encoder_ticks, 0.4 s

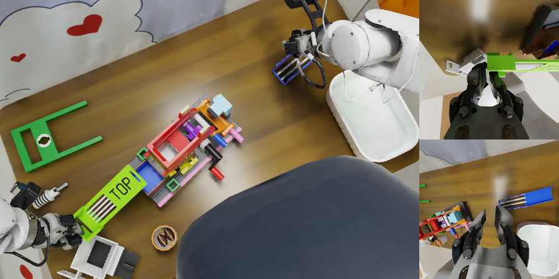R joints 20 -16 -28 -111 24 33 30, 471 -307 201, 52 16 -84, -5 -97 -22, 20. L joints -19 -24 47 -101 -46 21 -51, 292 301 109, -19 -35 -92, 27 -92 29, 3. Camera 179 25 1030, 20 -9 -98, -42 -91 0
2275,1866,1734,788,2318,2427,2393,20,1833,1779,2586,904,1526,2285,1471,3

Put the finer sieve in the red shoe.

2275,1866,1734,788,2318,2427,2393,20,1861,1660,2577,986,1458,2345,1389,0
